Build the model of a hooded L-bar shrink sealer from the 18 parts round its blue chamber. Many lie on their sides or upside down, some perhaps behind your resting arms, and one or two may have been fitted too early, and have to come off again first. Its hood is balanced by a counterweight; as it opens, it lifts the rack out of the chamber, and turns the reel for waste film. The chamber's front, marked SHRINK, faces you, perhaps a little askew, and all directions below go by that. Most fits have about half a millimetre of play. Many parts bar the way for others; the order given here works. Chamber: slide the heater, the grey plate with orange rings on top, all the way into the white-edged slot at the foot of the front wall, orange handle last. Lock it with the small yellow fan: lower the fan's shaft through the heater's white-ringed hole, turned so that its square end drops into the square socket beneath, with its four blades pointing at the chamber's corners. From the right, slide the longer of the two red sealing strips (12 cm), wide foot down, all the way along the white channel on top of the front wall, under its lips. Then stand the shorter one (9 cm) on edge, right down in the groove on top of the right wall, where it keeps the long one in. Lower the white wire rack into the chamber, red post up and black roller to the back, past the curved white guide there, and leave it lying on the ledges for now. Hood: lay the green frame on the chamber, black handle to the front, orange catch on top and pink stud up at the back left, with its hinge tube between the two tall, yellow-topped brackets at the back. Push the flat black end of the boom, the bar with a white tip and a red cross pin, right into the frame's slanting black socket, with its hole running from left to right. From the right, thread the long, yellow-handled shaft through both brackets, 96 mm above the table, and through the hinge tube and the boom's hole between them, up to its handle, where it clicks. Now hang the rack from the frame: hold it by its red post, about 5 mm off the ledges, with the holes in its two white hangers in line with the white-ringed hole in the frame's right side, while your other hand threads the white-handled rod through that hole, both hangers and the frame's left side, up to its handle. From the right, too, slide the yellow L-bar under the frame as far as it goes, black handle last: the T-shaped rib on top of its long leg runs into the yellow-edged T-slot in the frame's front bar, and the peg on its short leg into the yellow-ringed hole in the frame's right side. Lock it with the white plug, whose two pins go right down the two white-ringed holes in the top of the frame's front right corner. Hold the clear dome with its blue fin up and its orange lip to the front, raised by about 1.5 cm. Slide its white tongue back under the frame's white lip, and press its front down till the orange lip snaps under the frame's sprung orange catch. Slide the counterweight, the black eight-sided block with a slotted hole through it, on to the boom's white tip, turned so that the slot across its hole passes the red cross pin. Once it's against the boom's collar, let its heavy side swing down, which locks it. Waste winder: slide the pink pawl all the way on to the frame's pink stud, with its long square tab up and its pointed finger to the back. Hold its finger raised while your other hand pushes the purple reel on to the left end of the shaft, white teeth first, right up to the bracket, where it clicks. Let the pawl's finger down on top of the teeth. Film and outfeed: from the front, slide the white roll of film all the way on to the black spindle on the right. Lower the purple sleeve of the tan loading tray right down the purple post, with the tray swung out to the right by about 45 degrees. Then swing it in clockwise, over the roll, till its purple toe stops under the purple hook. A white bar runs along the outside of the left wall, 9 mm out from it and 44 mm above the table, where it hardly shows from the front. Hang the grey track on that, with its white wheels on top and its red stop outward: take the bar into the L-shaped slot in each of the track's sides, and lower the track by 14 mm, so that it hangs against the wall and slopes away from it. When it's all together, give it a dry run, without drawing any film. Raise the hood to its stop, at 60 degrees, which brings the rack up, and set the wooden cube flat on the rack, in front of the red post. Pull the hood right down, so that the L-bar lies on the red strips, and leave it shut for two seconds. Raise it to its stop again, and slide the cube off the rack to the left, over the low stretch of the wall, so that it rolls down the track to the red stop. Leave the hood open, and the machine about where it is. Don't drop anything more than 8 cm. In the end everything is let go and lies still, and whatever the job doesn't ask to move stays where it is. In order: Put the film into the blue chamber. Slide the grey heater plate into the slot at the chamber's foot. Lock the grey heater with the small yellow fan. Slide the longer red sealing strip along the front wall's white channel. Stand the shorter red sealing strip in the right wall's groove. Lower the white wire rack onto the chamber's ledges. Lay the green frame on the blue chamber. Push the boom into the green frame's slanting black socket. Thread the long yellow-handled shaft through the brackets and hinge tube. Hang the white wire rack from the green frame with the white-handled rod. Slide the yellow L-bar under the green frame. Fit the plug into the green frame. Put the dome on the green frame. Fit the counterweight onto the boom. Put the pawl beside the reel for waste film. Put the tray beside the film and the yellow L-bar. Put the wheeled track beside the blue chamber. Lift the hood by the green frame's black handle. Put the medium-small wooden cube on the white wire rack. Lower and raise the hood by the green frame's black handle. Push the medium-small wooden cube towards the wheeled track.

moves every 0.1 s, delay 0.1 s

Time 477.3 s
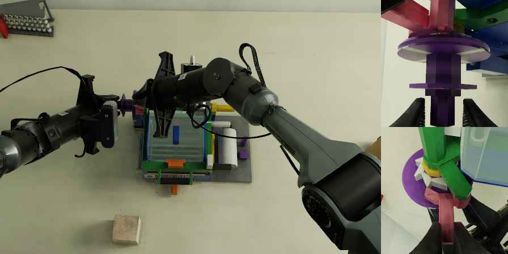C565 R481674343429568518495520402011 L469689350551557565501575433030

R498499502
R498499502
R498499502
R498499501
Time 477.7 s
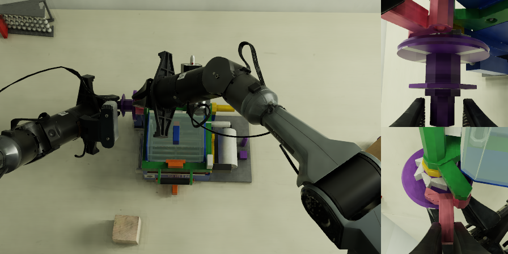C565 R481674343429568517496520402011 L469689350551557564501575433030

hold
R500500500
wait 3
R500500500500500500515
R500500500500500500515
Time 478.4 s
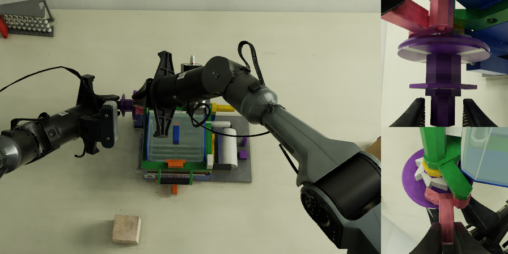C565 R481674343429568517496520402013 L469689350551557564501575434030

R500500500500500500511
R498500498
R496500496
R496500496
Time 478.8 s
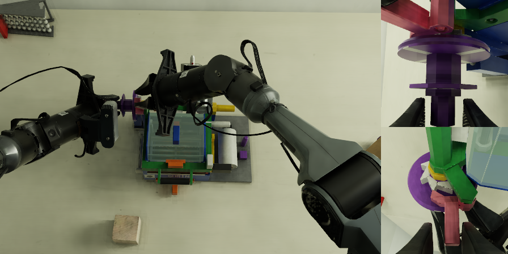C565 R482674344429568518496521402024 L469689350551557564501575434030

R497500497
R498500498
R498500498
R498500498
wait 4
R505496499 L497497496
R509491498 L493493493
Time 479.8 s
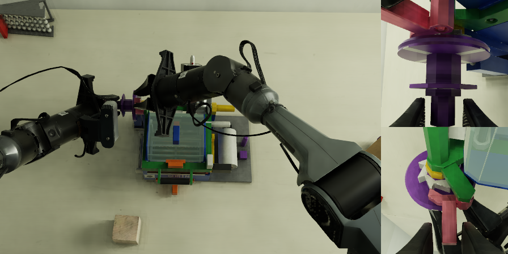C565 R481674343429569517496521402024 L469688350551557565501575434030

R520483496501499499500 L489485484
R529475494502498498500 L486481476500500499500
R535482498505497495500 L499477476501501497500
R536492500508495491500 L513474479501503494500
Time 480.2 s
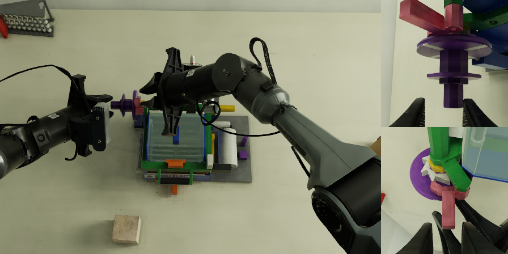C565 R489668342431570519498524403024 L466679345552554566502577436030

R531500501508495491500 L519477484501503494500
R529504503509494490500 L526478484501504492500
R529504504510493490500 L531478483501504491500
R530504505510493489500 L534477483500504490500
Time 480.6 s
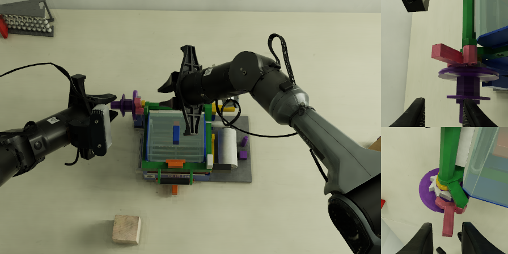C565 R496670343436574521507532405024 L472671341558548566504579438030

R523502503507495492500 L524484488499502492500
R524502503507495491500 L524487487498502492511
R526503503508494490500 L528487485497503491511
R530504504509493488500 L534484481496504489506
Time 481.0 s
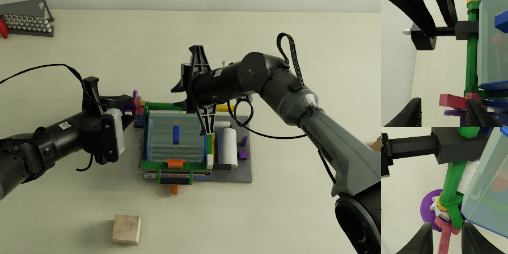C565 R504672344443579523517539410024 L483665335566543562509577437041

R524502503507495492500 L524489486497503492500
R524502503507495491500 L525494485494503492520
R526503503507494490500 L530498482492503492520
R531503505509493488500 L537499478490504491510
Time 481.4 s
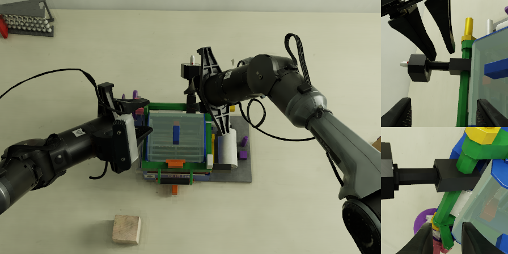C565 R511673344450583525527543414024 L492663329572541556512572432060

R534504505509492487500 L537506476488504492520
R534504504509492487500 L535512477486504493520
R534503504509492487500 L533519477485504494510
R534502504508492487500 L531523476484504496520
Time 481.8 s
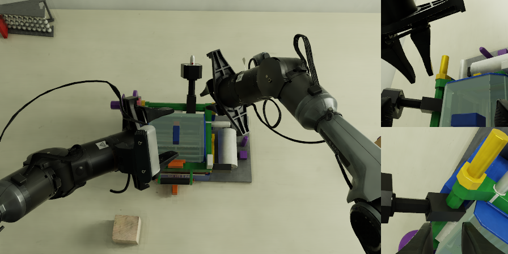C565 R519676345458586527540545420024 L503665321577542548513563424080

R534502504508492487500 L530525475484503498519
R533502504508491487500 L530526474484503498510
R524501503506494491500 L520519483489502499500
R529501503507492488500 L510511493493500499500
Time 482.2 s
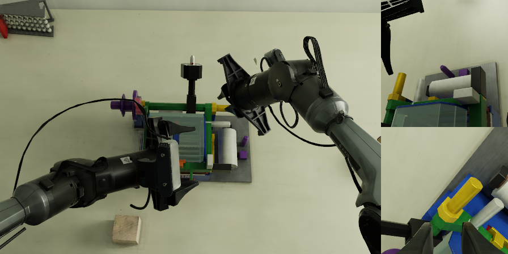C565 R528677345467590529553544427024 L511672313580548537510550414099

R537502503508490485500 L503505499497499499500
R545503503508488481500 L502503500
R548503503508487480500 L502503500
R548503501507486479500 L501504499
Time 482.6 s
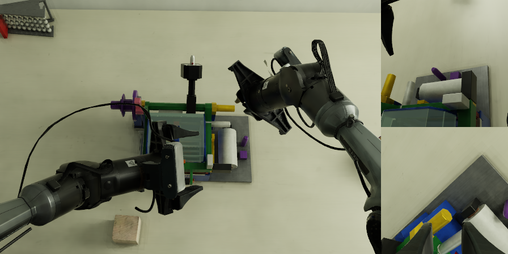C565 R540679345479592532568537437024 L512673313580548537511549413099

R548503499507486479500 L501503499
R548502498506485479500 L501502499
R547502498505485479500
R547501497503485479500
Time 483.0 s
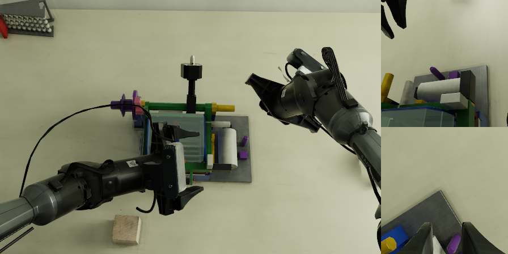C565 R554681344494594533585522452024 L512673313580548537511548413099

R546501497502485479500
R545501495501485479500
R544501494500485480500
R544501492499485480505
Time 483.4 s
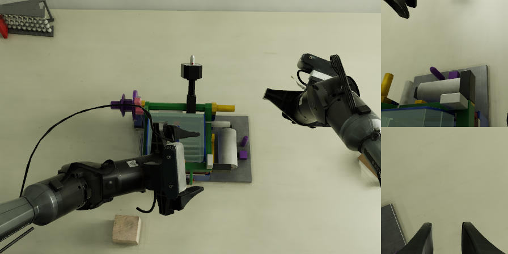C565 R568682341509594533594502467024 L512673313580548537511548413099

R543501492499484480505
R542500491498484480500
R541500491497484480500
R540499491496484480500
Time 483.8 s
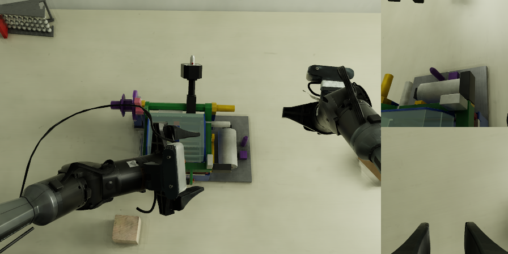C565 R581683338523592532597481485028 L512673313580548537511548413099

R538499490496484481500
R537498490495484481500
R537498489494485481500
R536498488493485481500
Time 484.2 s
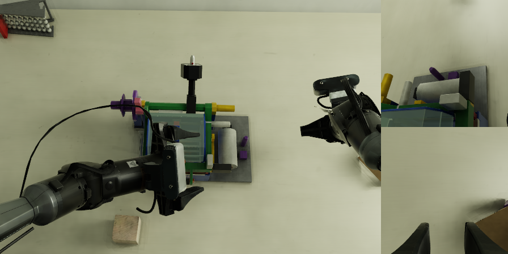C565 R592684334536588531592461504028 L512674313580548537511548413099

R535498487492485482500
R533498487491484482500
R532498487491485483500
R522498491494489488500
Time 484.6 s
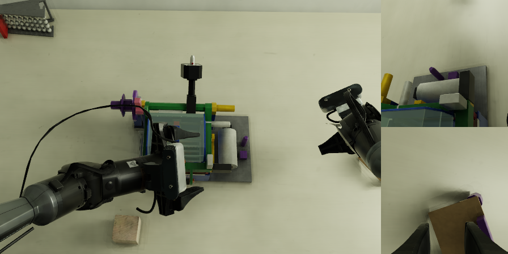C565 R602684330547584528581447525028 L512674313580548537511548413099

R520497492495491490500
R518497493495491490500
R519497492494491490500
R515497494496493492500
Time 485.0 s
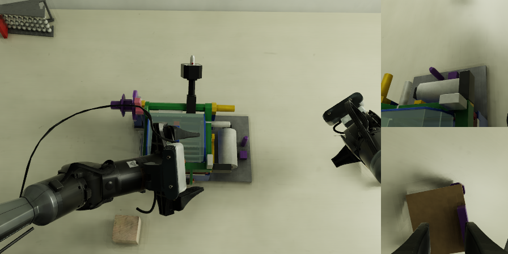C565 R607684327552581528571441537028 L512674313580548537511548413099

R513497494497495494500
R511497495497496495500
R511497495497495494500
R512497495496495494500
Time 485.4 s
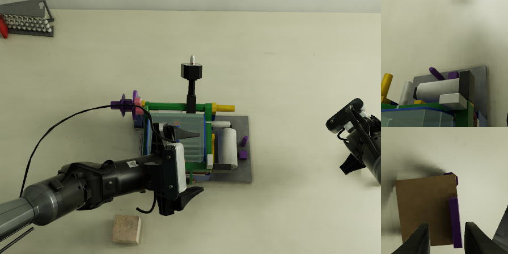C565 R610684326556579527565439545028 L512674313580548537511548413099

R512498494496495494500
R512497494497496494500
R509497495498497496500
R506497497499499497500
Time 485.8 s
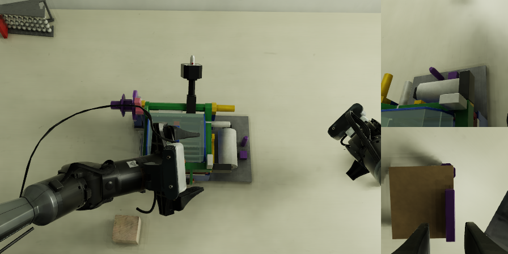C565 R612684324558577527560438550028 L512674313580548537511548413099

R505497498
R504498499
R503498499
R503498499
